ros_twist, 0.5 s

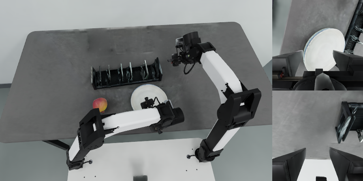R 443 -219 171, 49 7 -87, -13 99 0, 44. L 191 -44 94, 49 18 -86, 78 34 52, 76. Camera -87 28 859, 47 -2 -88, -4 -100 0

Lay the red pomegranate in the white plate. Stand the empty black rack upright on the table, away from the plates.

right_twist: {linear: {x: -0.008, y: 0.111, z: -0.023}, angular: {x: 0.01, y: -0.08, z: 0.00}}
right_gripper: {position: 0.036}
left_twist: {linear: {x: 0.037, y: 0.126, z: 0.014}, angular: {x: -0.17, y: 0.17, z: 0.16}}
left_gripper: {position: 0.088}
